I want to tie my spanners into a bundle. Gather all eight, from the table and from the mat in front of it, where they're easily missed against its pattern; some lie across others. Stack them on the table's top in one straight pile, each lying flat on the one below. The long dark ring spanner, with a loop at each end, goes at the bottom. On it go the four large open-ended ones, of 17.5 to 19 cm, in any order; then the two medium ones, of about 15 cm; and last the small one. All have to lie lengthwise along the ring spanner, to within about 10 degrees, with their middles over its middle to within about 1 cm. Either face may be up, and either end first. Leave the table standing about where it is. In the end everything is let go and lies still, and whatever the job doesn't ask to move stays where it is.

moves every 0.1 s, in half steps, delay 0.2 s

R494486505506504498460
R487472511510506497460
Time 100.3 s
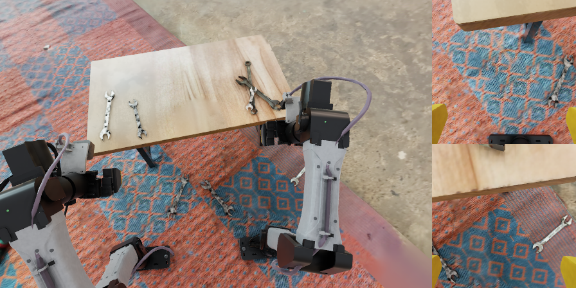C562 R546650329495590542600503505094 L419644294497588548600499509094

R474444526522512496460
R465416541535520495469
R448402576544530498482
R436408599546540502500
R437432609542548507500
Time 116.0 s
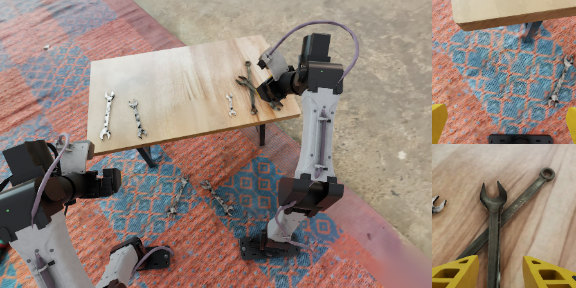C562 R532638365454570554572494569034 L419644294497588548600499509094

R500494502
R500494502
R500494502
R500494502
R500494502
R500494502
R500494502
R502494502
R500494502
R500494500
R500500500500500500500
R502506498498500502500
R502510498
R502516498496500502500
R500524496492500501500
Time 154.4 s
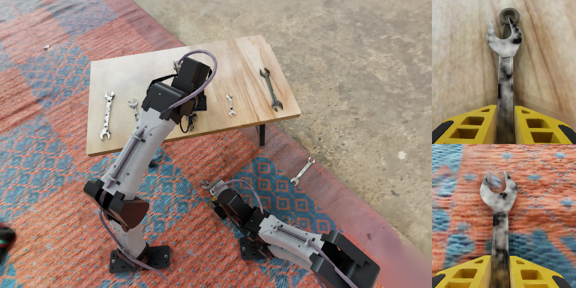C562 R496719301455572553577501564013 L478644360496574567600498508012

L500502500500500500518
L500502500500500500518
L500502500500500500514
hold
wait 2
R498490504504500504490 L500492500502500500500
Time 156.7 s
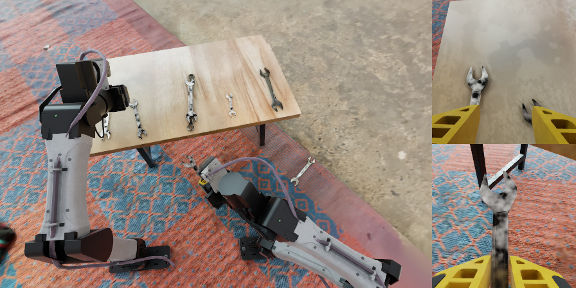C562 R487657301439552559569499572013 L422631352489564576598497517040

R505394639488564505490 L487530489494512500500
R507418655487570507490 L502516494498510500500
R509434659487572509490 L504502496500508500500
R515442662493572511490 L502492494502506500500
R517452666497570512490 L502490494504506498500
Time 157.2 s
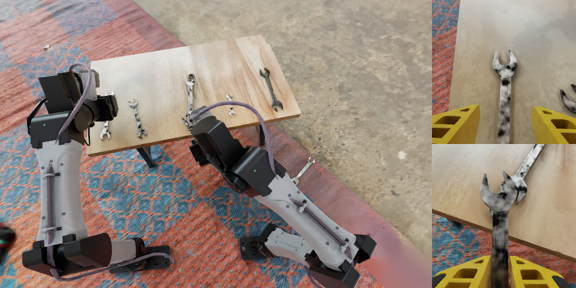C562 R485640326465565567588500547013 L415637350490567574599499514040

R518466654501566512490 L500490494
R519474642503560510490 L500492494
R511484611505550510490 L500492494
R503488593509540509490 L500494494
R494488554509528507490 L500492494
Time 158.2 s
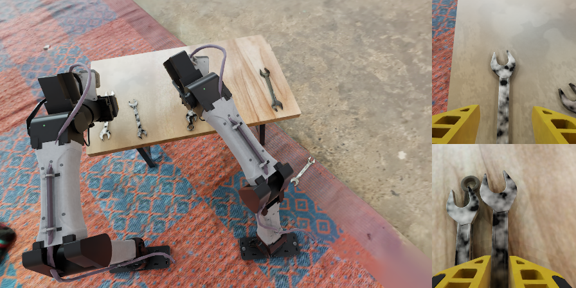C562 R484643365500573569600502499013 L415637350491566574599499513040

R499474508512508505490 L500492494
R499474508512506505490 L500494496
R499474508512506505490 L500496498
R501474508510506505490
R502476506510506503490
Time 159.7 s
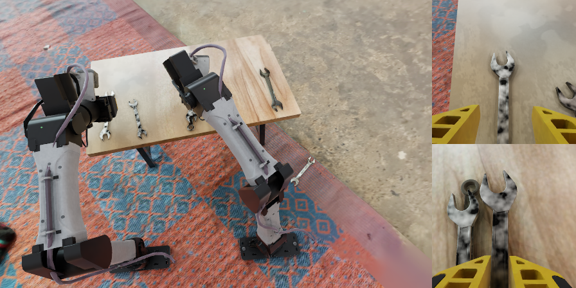C562 R484642365500572569600502498013 L415636349493565575599498511040

R500478506508504505490
R500480506508504505490
R500478506508504505490
R500480506508504505490
R500480506508504505490
R500480506508504505490
R500482506508504505490
R496478504508504505490 L500504500498498500500
R492476501510502505490 L498508500
R488474499510502505490 L498512500496498500500
R486476497510502505490 L498516498
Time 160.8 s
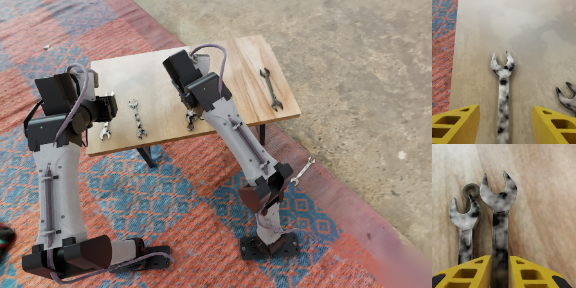C562 R484641366500571571600503497013 L415636349493565575599498511040

R488476497510502505490 L498516498
R488478497508502505490 L496520498494498500500
R488478495508500503490 L496520498494498500500
R486480495508500503490 L496522498494498500500
R485484493506498502490 L496526496492498499500
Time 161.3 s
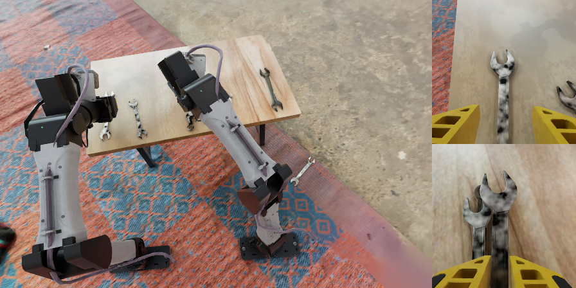C562 R481639365498569572600504498013 L415636349493566575599498511040

R486486495 L496526496492498499500
R486486495 L496524496492498499500
R486486495504498502490 L496528496492498499500
R485486493 L496530496492498499500
R486488495 L496530496492498499500
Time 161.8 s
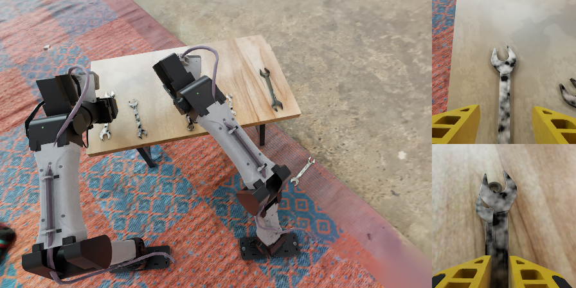C562 R478639363496569573600504501013 L415638348493567574599498512040

R490494497 L496526496492498499500
R496496502 L496528496492500499500
R500496504 L496528496492500499500
R500500502502500500490 L498532496490500499500
R500506500498500498490 L500532496492500497500
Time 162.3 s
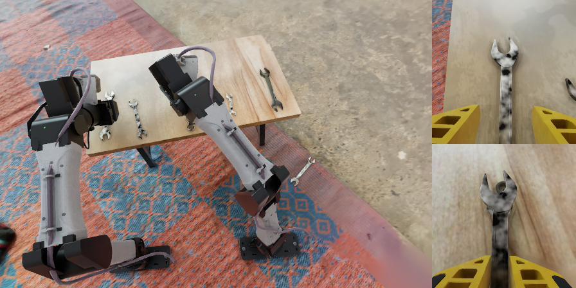C562 R476638362495568573600505503013 L414641348493569572599498512040

R502512500 L502532496490500497500
R502512500 L502534496490500497500
R500512500 L502530496492500497500
R500506500 L502530496492500497500
L502528496492500497500
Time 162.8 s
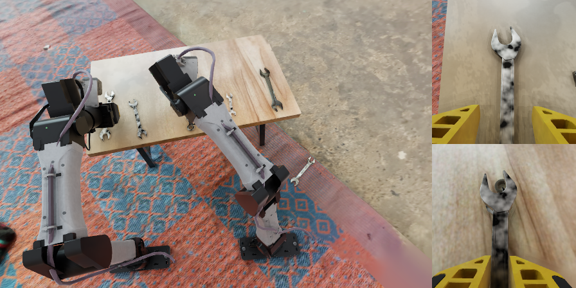C562 R476639362495569572600504503013 L414644347493571570599497512040

L502528496492500497500
L502526496492500499500
L502530494492500497500
R500500500 L500500500500500500500
R500500500
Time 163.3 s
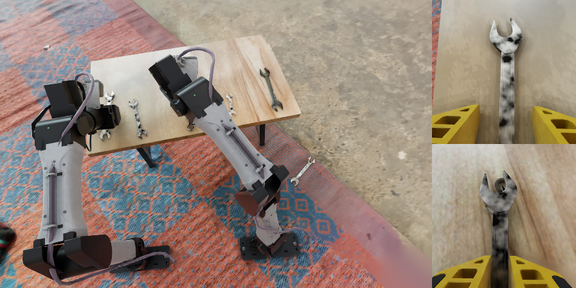C562 R476639362495569572600504503013 L414645347494572569599497512040

hold
hold
R500504500498500500490 L500500500500500500460
R500512498498500498490 L500500500500500500460
R500514500496500498490 L500500500500500500486
R502518498496500496490 L500500500500500500490
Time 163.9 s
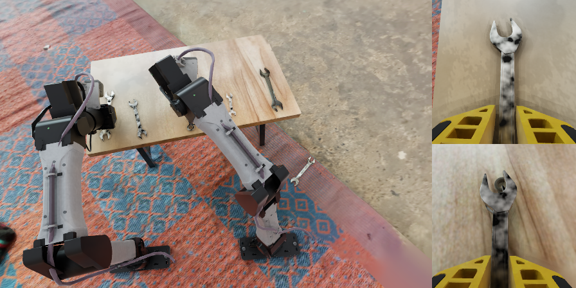C562 R476640362495569572600504503013 L414645347494572569599497512013

R502514496496500496490 L500500500500500500490
R502516496494500496490 L500500500500500500490
R502512496
R502516496494500496490
R502520496494500496490
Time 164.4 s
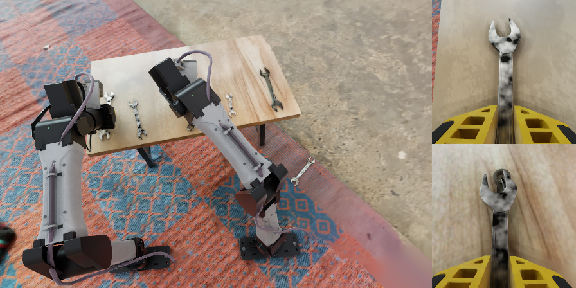C562 R476643362497571570600502503013 L414645347494572569599497512012

R502516496
R502518496494500496490
R504518494494500496490
R505522492492500495490
R505526492491498493490
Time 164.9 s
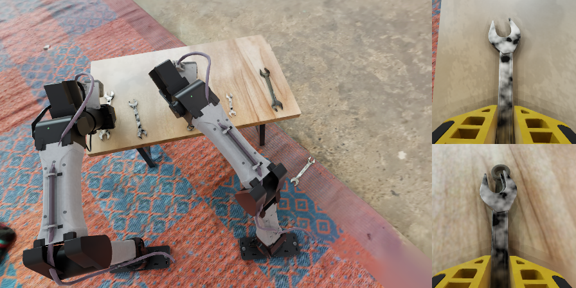C562 R476644362498571570600501502013 L414645347494572569599497512012

R500500500500500500490
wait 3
R500502500500500500517
R500502500500500500517
R502502498500500500513
hold
hold
R502496498
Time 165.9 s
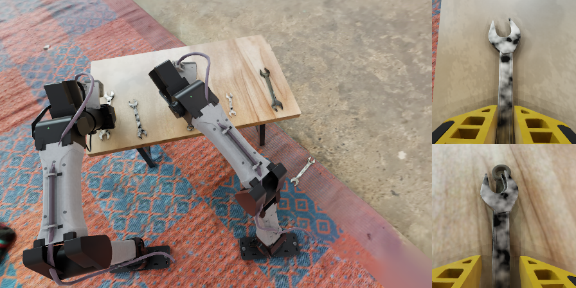C562 R476645362498571570600501502029 L414645347494572569599497512012

R502484498502500502500 L500490502502500500490
R500474500504500504500 L500480504506500500490
R500458500509500509500 L500464506510500503490
R498446504513500511500 L497448508514500503490
R517436507513498511511 L511428515518500503490
R537420513515496513511 L526422522518498503490
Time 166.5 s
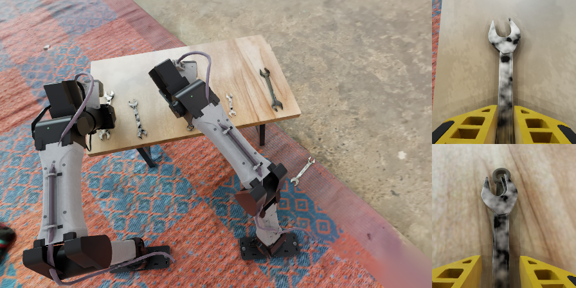C562 R476643362497570571600502502029 L414644347494571570599497512012

R582426523513492511505 L565436535510498499490
R624432532511490507500 L598454548502496494490
R654452529508486499500 L620470556501492492490
R655474525506482495500 L622476558501486492490
R647498522505478490500 L622480550503482492490
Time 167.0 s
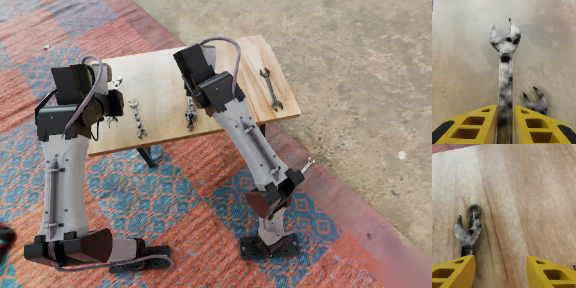C562 R491632368494564577600508501039 L427633353497568573600497507012

R643508518503478488500 L623482546507478493490
R630512511505476488500 L613492537506478495490
R618510508509474489500 L604502532506476496490
R588518501507474491500 L581508521504480498490
R564526497503474492500 L565510511504484500490
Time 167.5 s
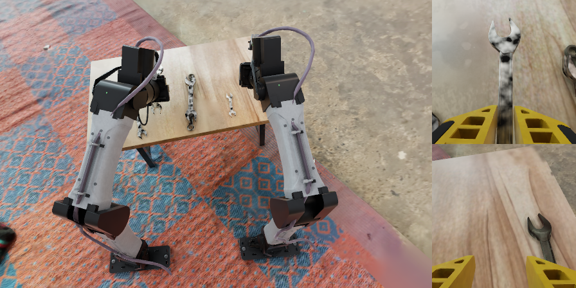C562 R527631375496560580600504502039 L457633362499570572600494507012

R527530492498476494500 L542502501504490500490
R507528493496480498500 L530494498506492500490
R495512492498484500500 L514490499506492500490
R495498494502488500500 L506490502506492500490
R496492494502492500500 L502490504506492500490
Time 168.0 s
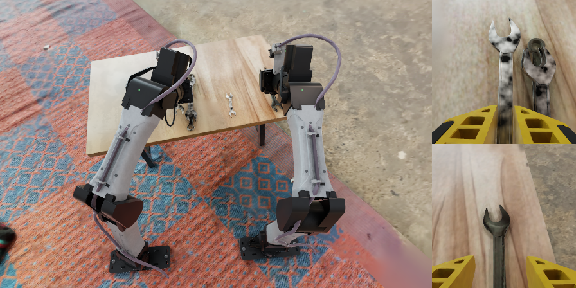C562 R539638375492561579599500510039 L469637363497571571599495509012

R496494494502494500500 L500490504504494500490
R498492494 L502490504504494500490
R498492494 L502490504504494500490
R498492494 L502492504506494500490
R498492494 L502492504506494500490
